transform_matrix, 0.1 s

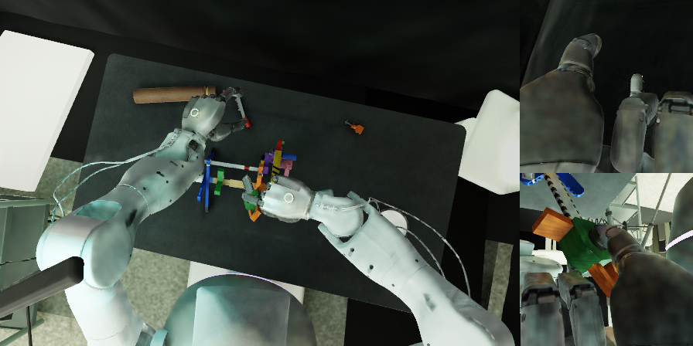R 353 18 317, -5 50 -86, -51 -76 -41, 24, tips -48 -80 198, -46 -112 198, -27 -79 96, -7 -82 91, 12 -87 82. L 577 97 261, 35 -52 -78, 93 32 20, 54, tips -57 63 197, -56 128 197, -26 78 96, -7 82 92, 11 86 82. Camera 381 10 1287, 4 1 -100, 16 -99 0
right matrix: 0.860 -0.508 -0.046 0.353 -0.420 -0.757 0.500 0.018 -0.289 -0.411 -0.865 0.317; gripper: 0.024; thumb: -0.048 -0.080 0.198; index: -0.046 -0.112 0.198; middle: -0.027 -0.079 0.096; ring: -0.007 -0.082 0.091; little: 0.012 -0.087 0.082
left matrix: -0.143 0.927 0.348 0.577 0.795 0.317 -0.517 0.097 -0.589 0.202 -0.782 0.261; gripper: 0.054; thumb: -0.057 0.063 0.197; index: -0.056 0.128 0.197; middle: -0.026 0.078 0.096; ring: -0.007 0.082 0.092; little: 0.011 0.086 0.082

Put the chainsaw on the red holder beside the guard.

right matrix: 0.951 -0.307 0.024 0.322 -0.299 -0.903 0.309 0.011 -0.073 -0.301 -0.951 0.306; gripper: 0.000
left gripper: 0.057; index: -0.055 0.128 0.197; middle: -0.026 0.078 0.097
